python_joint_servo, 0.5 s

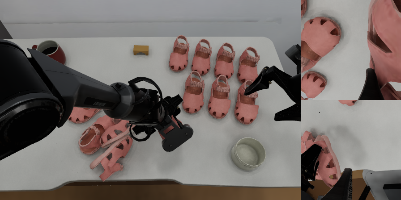R joints -14 95 -45 37 53 -11, 270 -256 225, 10 47 -88, -45 -77 -46, 95. L joints -51 124 -62 45 15 54, 291 -16 118, 36 -19 -91, -46 81 -35, 56. Camera -8 24 712, 52 -1 -86, -3 -100 0
right.servo_j([-0.247, 1.651, -0.777, 0.654, 0.922, -0.190])
right.gripper.move(0.095)
left.servo_j([-0.896, 2.168, -1.085, 0.778, 0.259, 0.938])
left.gripper.move(0.056)

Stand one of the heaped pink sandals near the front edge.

right.gripper.move(0.096)
left.servo_j([-1.071, 2.364, -1.372, 0.818, 0.551, 1.160])
left.gripper.move(0.016)
